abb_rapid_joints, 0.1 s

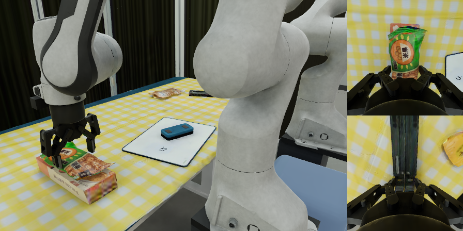R joints -78 31 42 -134 -45 150 -76, 425 -499 17, -1 0 -100, 53 -85 -1, 58. L joints -4 4 26 -155 -7 159 -21, 373 411 69, 1 -1 -100, 9 -100 1, 85. Camera -184 667 412, 61 -69 -38, -75 -66 0
T_ROB_R: MoveAbsJ [-77.6,31.4,42.2,-134.4,-45.3,150.4,-75.8], vmax, fine, tool0;
T_ROB_R: g_MoveTo 57.6;
T_ROB_L: MoveAbsJ [-3.7,4.4,26.0,-155.1,-6.6,159.2,-21.4], vmax, fine, tool0;
T_ROB_L: g_MoveTo 85.0;

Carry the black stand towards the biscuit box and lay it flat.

T_ROB_R: g_MoveTo 17.3;
T_ROB_L: MoveAbsJ [-3.9,1.5,27.1,-155.2,-2.0,156.6,-24.9], vmax, fine, tool0;
